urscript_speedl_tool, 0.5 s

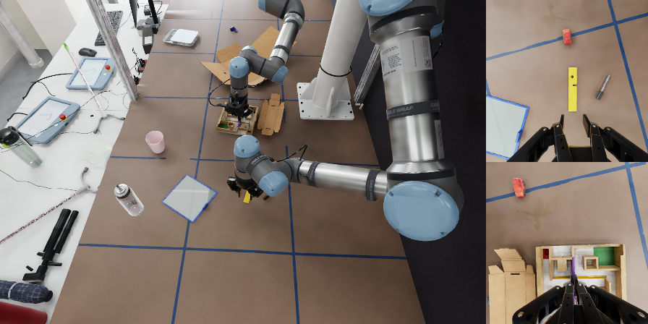R -20 994 943, 1 100 0, -98 1 22, 4. L 6 963 513, 0 100 0, 95 0 -30, 43. Camera 1020, 0 82 57, 100 1 0

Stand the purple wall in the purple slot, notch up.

speedl(in_tool([0.000, 0.000, 0.000, 0.00, 0.01, -0.01]), a=5) # right
rq_move(250) # right
speedl(in_tool([0.000, 0.000, 0.000, 0.00, 0.00, 0.00]), a=5) # left
rq_move(129) # left
